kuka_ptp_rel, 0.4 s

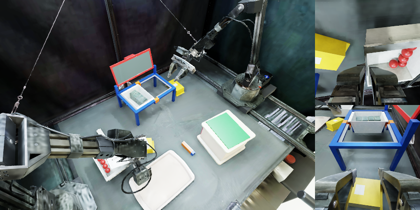R joints -78 17 40 -100 -64 38, 279 -214 82, -8 88 -47, 100 9 0, 40. L joints -8 5 41 34 62 62, 72 208 68, 53 14 -84, -2 99 15, 2. Camera -246 265 681, 53 -38 -76, -59 -81 0

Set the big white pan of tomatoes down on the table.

R: PTP_REL {A1 0.00, A2 0.08, A3 -0.07, A4 -0.02, A5 0.04, A6 0.03}
R: GRIP(40.0)
L: PTP_REL {A1 -0.02, A2 1.83, A3 0.53, A4 0.88, A5 -2.00, A6 -1.57}
L: GRIP(0.0)
